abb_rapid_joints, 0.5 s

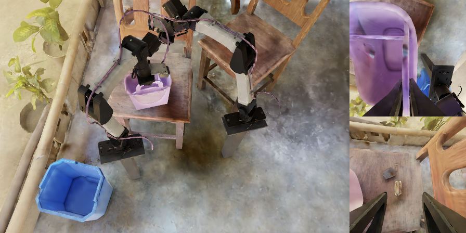R joints 39 110 113 -51 -10 -29, 378 36 286, 40 56 -73, 90 -37 21, 49. L joints -47 82 89 -91 4 42, 159 123 254, 2 -12 -99, -100 -2 -2, 7. Camera -469 160 1166, 44 -11 -89, -23 -97 0
T_ROB_R: MoveAbsJ [38.9,109.9,113.0,-51.0,-10.2,-29.1], vmax, fine, tool0;
T_ROB_R: g_MoveTo 49.0;
T_ROB_L: MoveAbsJ [-47.1,82.2,89.3,-91.0,4.0,41.9], vmax, fine, tool0;
T_ROB_L: g_MoveTo 7.3;

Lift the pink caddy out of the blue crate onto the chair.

T_ROB_R: MoveAbsJ [38.9,107.6,112.6,-48.9,-9.9,-28.8], vmax, fine, tool0;
T_ROB_R: g_MoveTo 49.7;
T_ROB_L: MoveAbsJ [-52.9,86.1,90.6,-88.0,5.1,43.8], vmax, fine, tool0;
T_ROB_L: g_MoveTo 0.0;
